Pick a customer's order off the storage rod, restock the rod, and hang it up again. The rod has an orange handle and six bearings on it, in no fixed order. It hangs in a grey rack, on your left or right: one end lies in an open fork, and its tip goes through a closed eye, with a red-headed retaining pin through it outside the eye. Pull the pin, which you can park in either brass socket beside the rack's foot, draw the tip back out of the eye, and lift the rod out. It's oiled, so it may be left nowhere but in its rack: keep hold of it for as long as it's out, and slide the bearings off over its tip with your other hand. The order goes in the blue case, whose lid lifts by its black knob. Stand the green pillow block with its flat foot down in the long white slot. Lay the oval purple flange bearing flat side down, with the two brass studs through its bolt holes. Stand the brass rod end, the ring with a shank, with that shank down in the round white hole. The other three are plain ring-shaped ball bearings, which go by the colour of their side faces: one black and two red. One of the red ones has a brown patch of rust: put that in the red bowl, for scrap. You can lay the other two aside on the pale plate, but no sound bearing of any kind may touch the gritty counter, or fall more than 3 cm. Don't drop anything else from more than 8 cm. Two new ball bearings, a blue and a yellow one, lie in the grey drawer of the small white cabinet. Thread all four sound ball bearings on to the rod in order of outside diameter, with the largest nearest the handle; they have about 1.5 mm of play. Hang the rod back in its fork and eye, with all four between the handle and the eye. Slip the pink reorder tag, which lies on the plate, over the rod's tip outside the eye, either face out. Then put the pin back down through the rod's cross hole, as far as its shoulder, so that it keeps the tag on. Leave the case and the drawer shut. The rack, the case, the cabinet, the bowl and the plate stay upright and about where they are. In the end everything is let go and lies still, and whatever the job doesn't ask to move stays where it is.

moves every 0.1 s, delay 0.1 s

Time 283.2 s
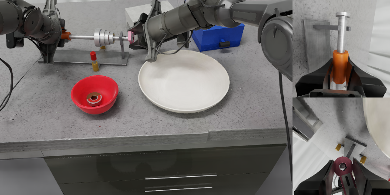C546 R490607407434558548488555417036 L445602408501572570501430572024

L503500498
L503499498
L501500498
L500500499
hold
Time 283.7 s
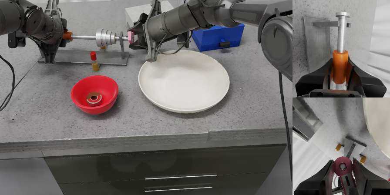C546 R490607407434558548488555417036 L446602408501572569501430572024

hold
hold
hold
R497500500 L502500500
R493500500 L504500499500501499490
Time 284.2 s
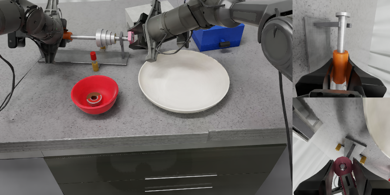C546 R490607407434558548488555417036 L446602407501572569501431572024

R490500501 L505500499
R488500500 L506500499
R486501500 L505500499
R486501500 L504500499
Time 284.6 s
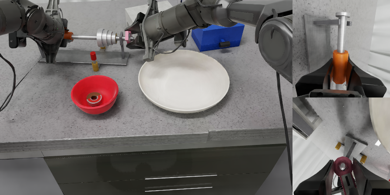C546 R488607407433558547489555417036 L447602407502572569501431572024

R489501500 L504500500
R493501499 L503500500
R495501499 L503500499
R496501499 L503500499
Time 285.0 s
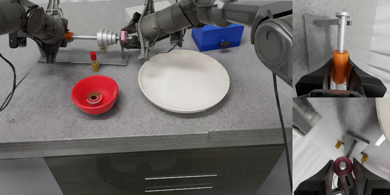C546 R486607407433558547489555417036 L447602407502572569501431572024

R496501499 L503500500
R496501499 L503500500
R497502499500500500515 L502500500
R498501500500500500515
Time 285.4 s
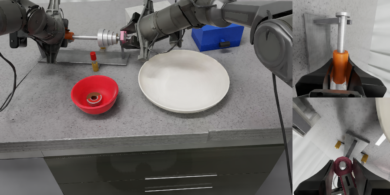C546 R485607407434558547489555417037 L447602407502572569501431572024

R499501500500500500512
R502501502
R503501502
R503501502
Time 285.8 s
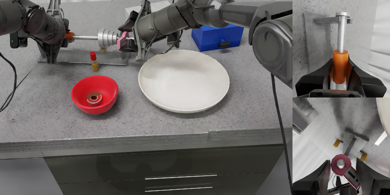C546 R484607406433558547490555417049 L448602407502572569501431572024

R502501502
R501491496502500501500
R500482489503499501500
R500474484504499501500
R499468482505499502500
R498476485509495497500
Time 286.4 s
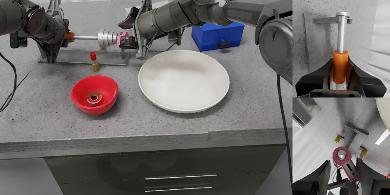C546 R484600403432555548489558419049 L448602407502572569501431572024

R498486488512491491500
R498493491514488487500
R498497492516486485500
R495496492517485484500
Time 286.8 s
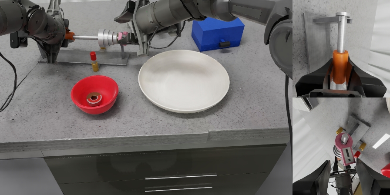C546 R484597401432555548501566425049 L448602407502572569501431572024

R494494492518485484500
R493494493518486485500
R493495494518486485500
R494496496518486485479
